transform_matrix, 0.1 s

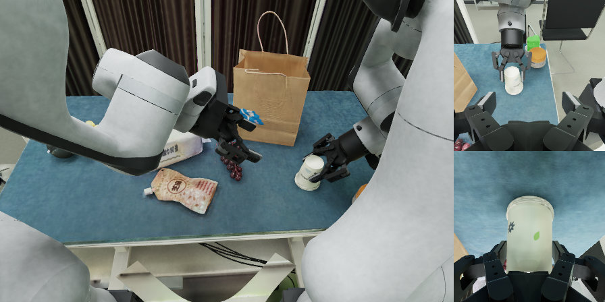R 367 -281 60, -3 68 -73, -100 -5 -1, 59. L 299 -99 239, 4 -82 -57, -100 -6 1, 85. Camera -132 -22 692, 67 -3 -75, -2 -100 2
right matrix: 0.042 -0.999 -0.033 0.367 -0.729 -0.053 0.683 -0.281 -0.684 -0.005 -0.730 0.060; gripper: 0.059
left matrix: 0.037 -0.998 0.043 0.299 -0.570 -0.056 -0.820 -0.099 0.821 0.006 -0.571 0.239; gripper: 0.085

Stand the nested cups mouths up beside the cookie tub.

right matrix: 0.042 -0.999 -0.033 0.367 -0.727 -0.054 0.684 -0.281 -0.685 -0.005 -0.728 0.056; gripper: 0.058
